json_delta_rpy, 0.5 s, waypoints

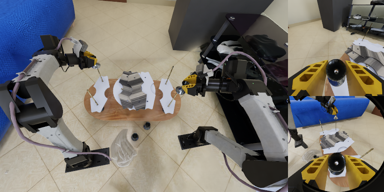R 233 -206 437, 46 78 -42, 86 -51 0, 35. L 501 245 391, 47 -81 -37, -87 -50 0, 36. Camera -31 75 835, 48 -15 -86, -17 -98 8

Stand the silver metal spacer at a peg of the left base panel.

{"right": {"position": {"x": -0.3, "y": 6.7, "z": -9.5}, "rotation": {"roll": 0.1, "pitch": 0.5, "yaw": -0.5}, "grip": 0.00}, "left": {"position": {"x": -5.1, "y": 1.4, "z": -78.8}, "rotation": {"roll": -3.1, "pitch": -0.7, "yaw": 0.0}, "grip": 0.00}}
